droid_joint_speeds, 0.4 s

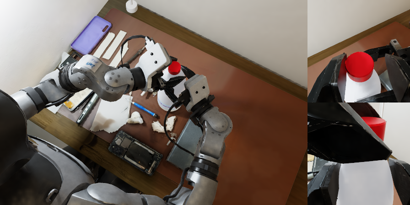R joints -33 -54 15 14 54 2 56, 348 -129 196, 46 88 -8, 89 -46 1, 56. L joints -75 5 -31 -1 -74 60 53, 346 -139 240, 73 -58 -36, -63 -78 -1, 46. Camera 88 -199 755, 29 14 -95, 45 -89 1

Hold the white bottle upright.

[0.00, 0.01, 0.01, 0.02, -0.01, -0.03, 0.01, 0.80, 0.02, -0.02, 0.00, -0.02, 0.01, -0.01, 0.02, 0.42]
